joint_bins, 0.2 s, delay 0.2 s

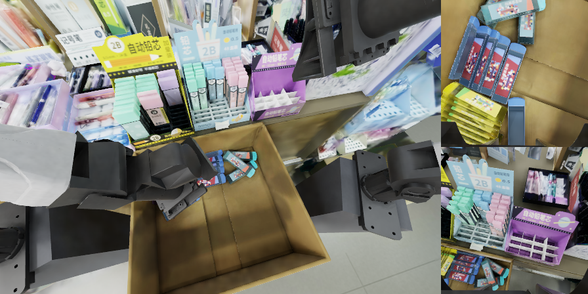R joints -4 63 67 -58 28 33, 172 -212 345, 66 22 -72, 32 -95 0, 55. L joints -13 109 53 -14 -5 -16, 57 68 85, 14 -32 -94, -90 -44 1, 48. Camera -42 -28 519, 48 -7 -88, -14 -99 0

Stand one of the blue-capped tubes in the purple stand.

128 128 129 127 128 128 195 128 128 129 127 128 128 164
